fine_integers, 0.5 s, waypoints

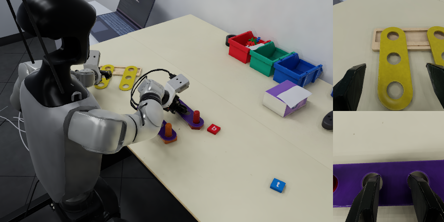R 394 49 24, 72 -7 -69, -13 -99 -4, 34. L 268 368 50, 63 64 -44, 71 -71 -1, 71. Camera -188 -595 708, 49 61 -63, 78 -63 0
39413,4852,2351,28672,-2093,12196,3373,26823,36818,5037,-21835,-8929,-13632,7132

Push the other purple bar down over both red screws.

38826,4273,2342,28624,-2171,12203,2686,26823,36818,5036,-21860,-8934,-13612,7216
